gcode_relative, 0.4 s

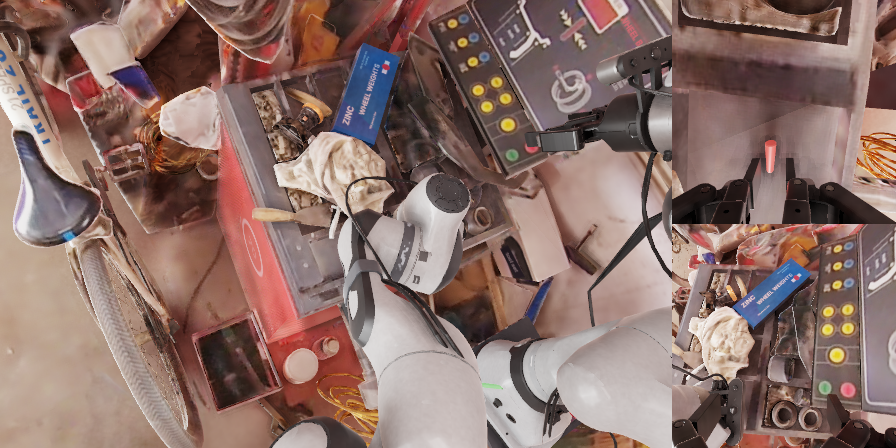R 353 -440 389, 48 0 -88, 1 -100 1, 88. L 335 -291 -1, 0 -11 -99, -100 -3 0, 24. Camera 218 148 924, 21 -35 -91, -44 -87 23

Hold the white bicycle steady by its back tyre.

T2 G91 G1 X0.0 Y-0.3 Z0.8 A-0.1 B0.1 C0.0 S23.7
